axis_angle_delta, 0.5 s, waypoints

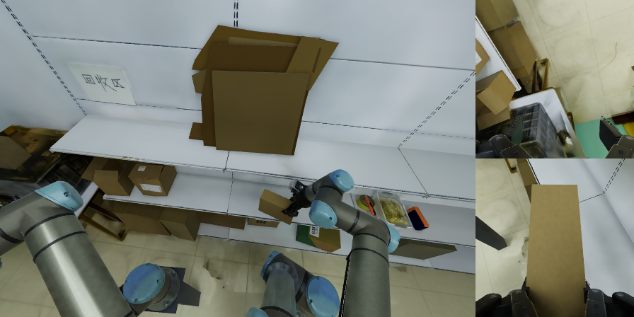R 323 -223 420, 12 35 -93, 90 -43 -4, 51. L 97 667 632, 20 43 -88, -92 40 -2, 87. Camera -56 1 1184, 65 2 -76, 7 -100 3

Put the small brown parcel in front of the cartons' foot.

right position: 3.9 7.5 18.0; rotation: 0.32 -0.01 0.95 16.9; gripper: 1.2
left position: 0.0 0.0 0.0; rotation: -1.00 -0.09 -0.03 0.1; gripper: 8.7
